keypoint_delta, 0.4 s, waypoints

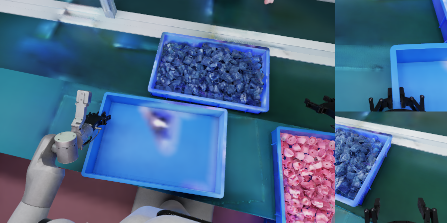R 571 691 308, -14 60 79, 99 2 16, 70. L -282 791 289, 11 71 69, 99 0 -15, 14. Camera 860, 0 93 36, 100 0 0

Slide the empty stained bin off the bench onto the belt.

L438484535493498501521498499
